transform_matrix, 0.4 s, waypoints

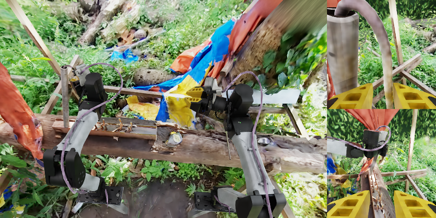R 289 -92 438, 24 97 1, 97 -24 1, 26. L 416 401 353, 60 80 -10, 78 -61 -16, 21. Camera -135 -11 971, 56 1 -83, 6 -100 2
right matrix: -0.011 0.970 0.241 0.289 -0.003 -0.241 0.970 -0.092 1.000 0.010 0.005 0.438; gripper: 0.026
left matrix: 0.182 0.780 0.599 0.416 -0.018 -0.606 0.795 0.401 0.983 -0.156 -0.097 0.353; gripper: 0.021

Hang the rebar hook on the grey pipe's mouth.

right matrix: -0.012 0.970 0.241 0.289 -0.003 -0.241 0.970 -0.092 1.000 0.011 0.005 0.438
left matrix: 0.197 0.800 0.567 0.398 0.003 -0.579 0.815 0.386 0.980 -0.158 -0.116 0.349
